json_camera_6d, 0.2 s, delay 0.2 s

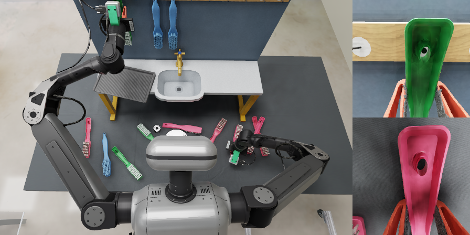R 319 184 1193, -1 40 92, -94 -32 13, 26. L -204 -391 786, 0 -91 41, 100 1 1, 26. Camera 1172, 1 -41 -91
{"right": {"position": [0.319, 0.184, 1.193], "rotation": [-0.348, 0.858, -0.378, -0.937, -0.324, 0.129], "gripper": 0.026}, "left": {"position": [-0.204, -0.391, 0.786], "rotation": [0.009, -0.411, -0.911, 1.000, 0.007, 0.007], "gripper": 0.026}}

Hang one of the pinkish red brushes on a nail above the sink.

{"right": {"position": [0.313, 0.169, 1.168], "rotation": [-0.366, 0.851, -0.377, -0.930, -0.351, 0.111], "gripper": 0.000}, "left": {"position": [-0.205, -0.399, 0.792], "rotation": [0.009, -0.411, -0.911, 1.000, 0.011, 0.006], "gripper": 0.000}}
